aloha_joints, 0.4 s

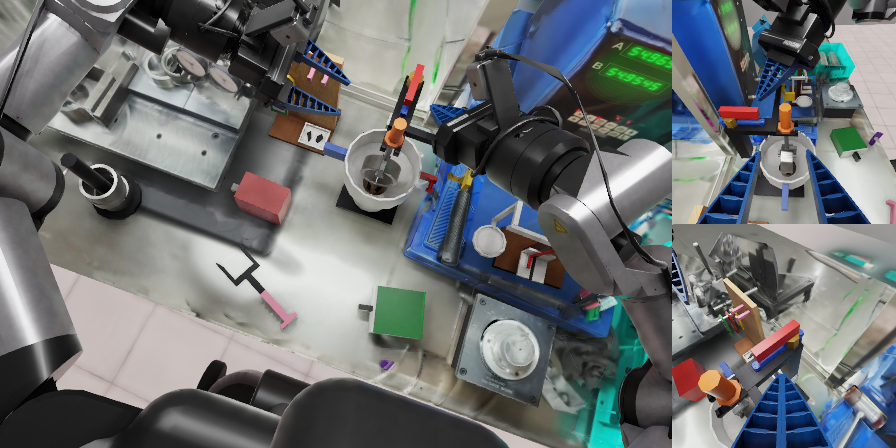R joints -69 -55 39 -101 107 -57 99, 526 -20 305, 52 61 -60, 76 -65 -1, 0. L joints -79 66 -61 -59 -25 -77 -8, 479 121 337, 5 -91 -41, -100 -5 0, 45. Camera 159 44 882, 26 3 -96, 33 -94 6
[-1.387, 1.152, -1.067, -1.030, -0.435, -1.343, -0.137, 0.44, -1.211, -0.965, 0.685, -1.768, 1.863, -0.991, 1.728, 0.00]

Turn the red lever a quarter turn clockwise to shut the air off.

[-1.393, 1.154, -1.083, -1.030, -0.422, -1.340, -0.131, 0.44, -1.236, -0.937, 0.696, -1.738, 1.875, -1.003, 1.728, 0.00]
